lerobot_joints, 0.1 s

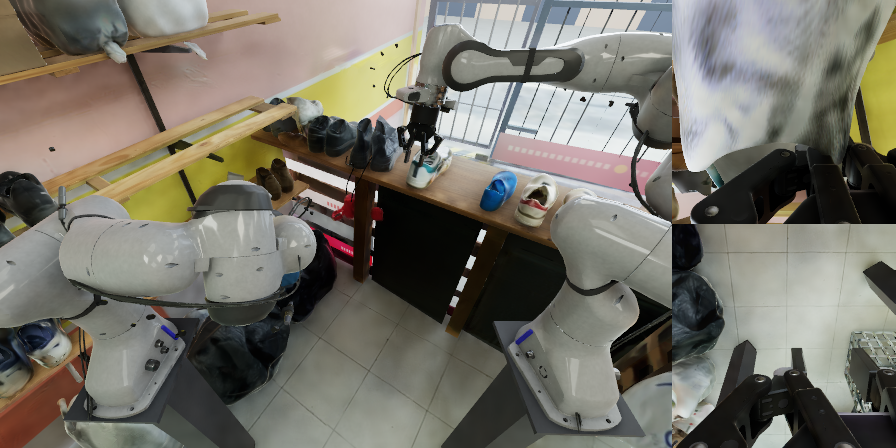R joints 131 -64 -86 -112 -51 97 -86, 483 -212 234, -18 12 -98, -55 -83 0, 40. L joints -105 76 52 -128 -140 188 40, 486 363 47, 74 42 -52, -42 90 12, 13. Camera -331 -22 720, 74 5 -67, 3 -100 -4
{"right_j1.pos": 131.0, "right_j2.pos": -63.7, "right_j3.pos": -85.9, "right_j4.pos": -112.2, "right_j5.pos": -51.4, "right_j6.pos": 97.5, "right_j7.pos": -86.2, "right_grip.pos": 45, "left_j1.pos": -105.1, "left_j2.pos": 76.1, "left_j3.pos": 51.8, "left_j4.pos": -128.4, "left_j5.pos": -139.9, "left_j6.pos": 188.3, "left_j7.pos": 39.6, "left_grip.pos": 14}

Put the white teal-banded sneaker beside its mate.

{"right_j1.pos": 135.5, "right_j2.pos": -62.1, "right_j3.pos": -85.6, "right_j4.pos": -110.8, "right_j5.pos": -49.7, "right_j6.pos": 96.9, "right_j7.pos": -82.5, "right_grip.pos": 46, "left_j1.pos": -109.7, "left_j2.pos": 72.9, "left_j3.pos": 53.5, "left_j4.pos": -129.2, "left_j5.pos": -136.3, "left_j6.pos": 188.8, "left_j7.pos": 39.8, "left_grip.pos": 0}
